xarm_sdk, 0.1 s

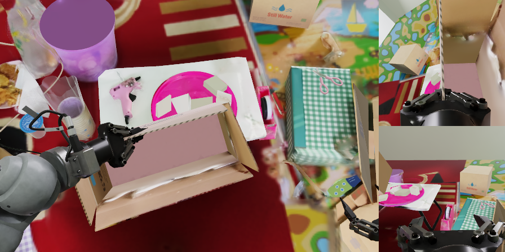R 322 -439 371, 92 23 -31, 24 -97 -1, 96. L 473 54 510, 55 -61 -57, -81 -23 -54, 4. Camera 101 -5 1246, 45 -5 -89, -10 -99 0
right.set_servo_cartesian([322.4, -438.5, 370.8, -179.0, -71.8, 13.2])
right.set_gripper_position(843)
left.set_servo_cartesian([472.8, 54.5, 510.2, -136.8, -38.3, -104.3])
left.set_gripper_position(31)

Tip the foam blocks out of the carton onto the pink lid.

right.set_servo_cartesian([322.4, -438.6, 370.9, -179.2, -71.8, 13.2])
right.set_gripper_position(850)
left.set_servo_cartesian([431.4, 68.9, 487.9, -148.8, -40.8, -98.0])
left.set_gripper_position(0)
